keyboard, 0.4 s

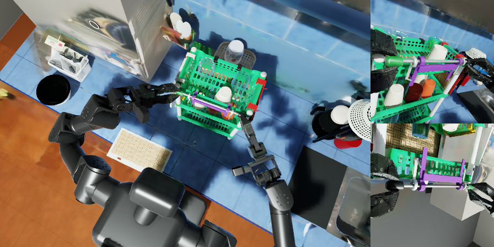R 231 945 289, -38 -17 91, -10 -97 -23, 20. L -31 939 395, 86 42 29, -21 81 -54, 20. Camera 1435, 0 96 27, 100 0 0

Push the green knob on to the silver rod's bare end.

R> x20 L> a2 w1 z13
